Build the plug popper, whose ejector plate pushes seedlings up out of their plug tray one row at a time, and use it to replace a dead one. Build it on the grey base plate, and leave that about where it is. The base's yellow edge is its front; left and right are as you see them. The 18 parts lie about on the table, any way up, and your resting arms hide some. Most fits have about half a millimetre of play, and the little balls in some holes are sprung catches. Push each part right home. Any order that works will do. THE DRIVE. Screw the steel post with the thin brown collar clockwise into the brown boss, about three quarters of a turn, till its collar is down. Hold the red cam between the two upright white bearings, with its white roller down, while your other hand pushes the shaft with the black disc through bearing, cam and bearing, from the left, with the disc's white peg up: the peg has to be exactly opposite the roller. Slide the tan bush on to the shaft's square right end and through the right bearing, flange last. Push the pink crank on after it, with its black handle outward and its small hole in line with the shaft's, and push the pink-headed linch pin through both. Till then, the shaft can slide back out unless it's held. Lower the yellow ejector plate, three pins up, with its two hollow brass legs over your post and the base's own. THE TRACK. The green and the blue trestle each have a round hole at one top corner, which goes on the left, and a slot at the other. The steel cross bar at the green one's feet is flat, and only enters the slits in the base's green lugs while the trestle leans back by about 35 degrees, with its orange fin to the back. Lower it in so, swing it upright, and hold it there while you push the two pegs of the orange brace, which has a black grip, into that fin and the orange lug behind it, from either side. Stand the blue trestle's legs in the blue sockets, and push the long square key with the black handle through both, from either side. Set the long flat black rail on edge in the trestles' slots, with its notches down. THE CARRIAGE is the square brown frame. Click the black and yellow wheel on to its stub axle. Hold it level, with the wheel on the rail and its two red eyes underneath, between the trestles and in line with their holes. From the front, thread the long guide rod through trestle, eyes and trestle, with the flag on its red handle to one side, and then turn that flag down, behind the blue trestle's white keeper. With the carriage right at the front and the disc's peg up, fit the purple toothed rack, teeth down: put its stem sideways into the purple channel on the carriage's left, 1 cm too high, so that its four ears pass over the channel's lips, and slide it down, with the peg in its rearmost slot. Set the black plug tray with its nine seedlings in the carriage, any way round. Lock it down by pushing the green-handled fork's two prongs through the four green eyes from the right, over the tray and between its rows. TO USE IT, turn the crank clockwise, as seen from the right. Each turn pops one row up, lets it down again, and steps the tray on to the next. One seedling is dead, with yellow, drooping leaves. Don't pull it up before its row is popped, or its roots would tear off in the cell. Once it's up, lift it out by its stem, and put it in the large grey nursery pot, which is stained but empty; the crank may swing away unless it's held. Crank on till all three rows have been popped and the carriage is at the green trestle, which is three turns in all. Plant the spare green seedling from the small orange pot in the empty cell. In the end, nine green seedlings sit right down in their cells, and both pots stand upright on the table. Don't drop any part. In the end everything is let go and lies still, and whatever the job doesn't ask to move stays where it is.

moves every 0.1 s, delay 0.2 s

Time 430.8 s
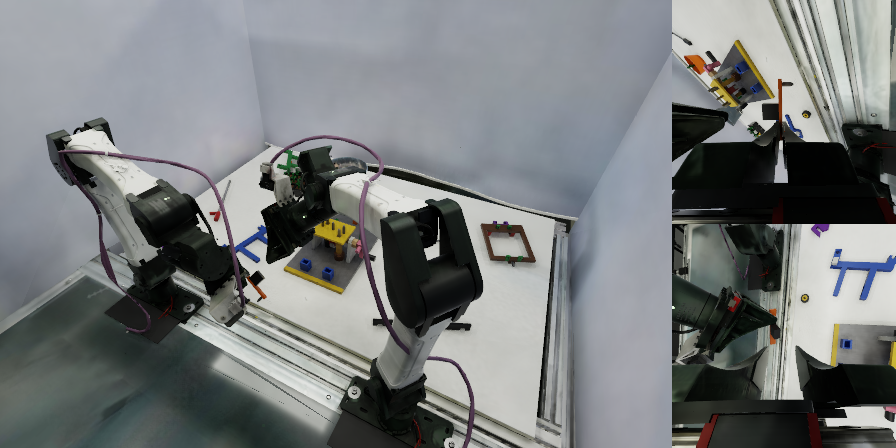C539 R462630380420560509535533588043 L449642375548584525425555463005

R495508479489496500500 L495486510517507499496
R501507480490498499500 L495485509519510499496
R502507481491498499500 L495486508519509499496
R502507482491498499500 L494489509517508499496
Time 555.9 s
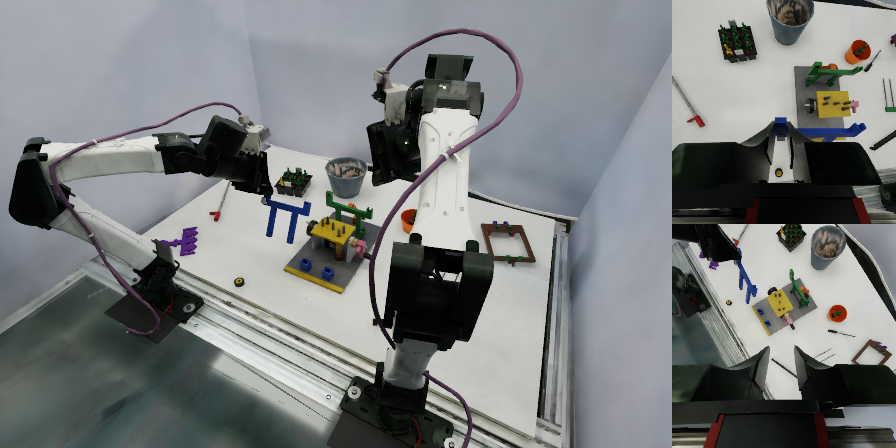C539 R519590395455562564584504554040 L457622436549554569585489448018

R460508504486493505500 L517451493519509489490
R458506508488493504500 L517449491519509488490
R458509513490494504500 L516448486517509487490
R460514515492497504500 L515450484515509486490
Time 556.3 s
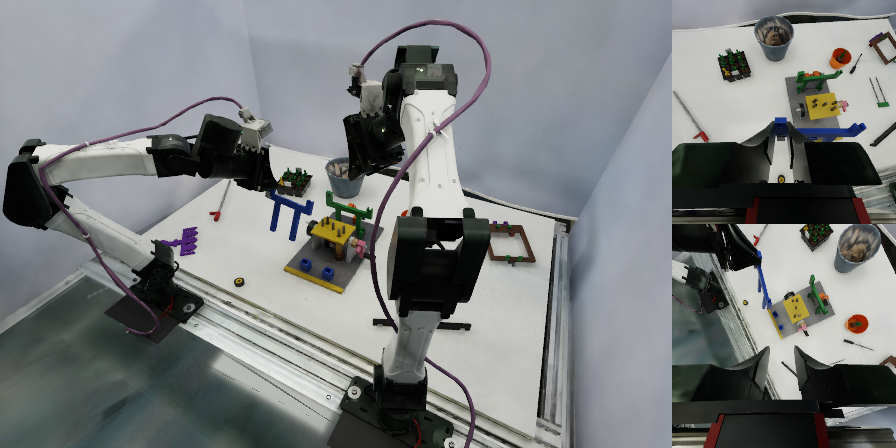C539 R507590399447565554577512562040 L461615432558543569578494438018

R461517517494498503500 L513451483513509486490
R469512515497499503500 L510456487510507486490
R473519507495499502500 L508465493508504488490
R478524500493499501500 L506472498505501490490
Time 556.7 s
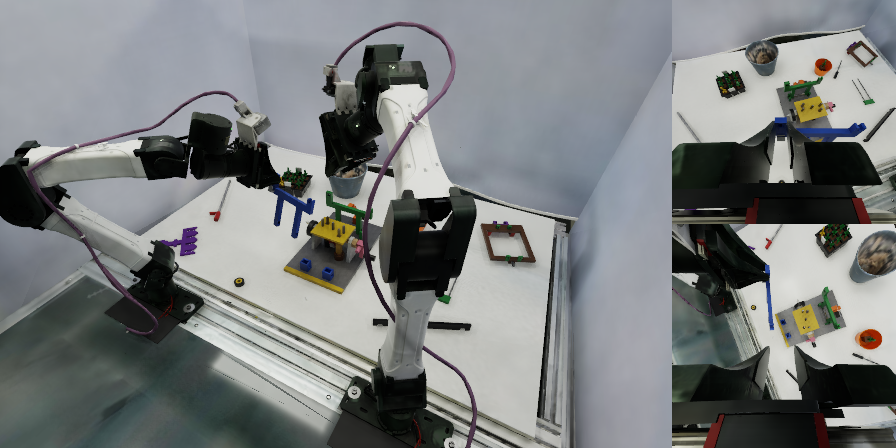C539 R496593406442566548573516566040 L464608427567532567571497430018

R478528494491498501500 L506477500504500491490
R479527491490497500500 L506479500503500492490
R483523491491498500500 L507480500503501492490
R485521492492498500500 L507480500503501492490
